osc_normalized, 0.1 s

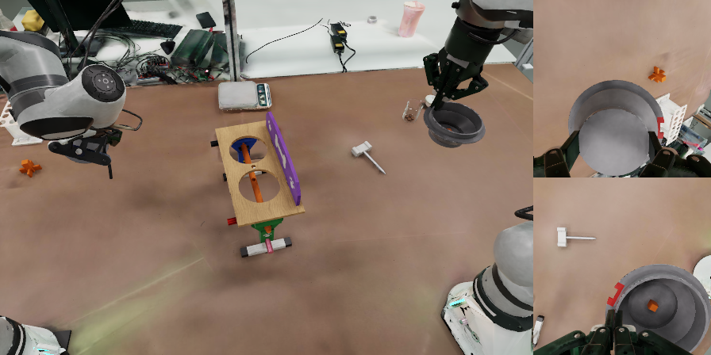R 316 -405 397, -1 3 -100, -87 -49 0, 4. L 464 402 234, 44 50 -74, -2 84 55, 72. Camera -202 3 857, 62 -6 -79, -10 -99 0

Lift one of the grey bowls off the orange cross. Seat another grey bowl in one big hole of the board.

[0.000, 0.070, -0.002, -0.003, 0.008, 0.013, 1.00, -0.015, -0.038, 0.011, 0.024, 0.005, -0.045, 0.27]
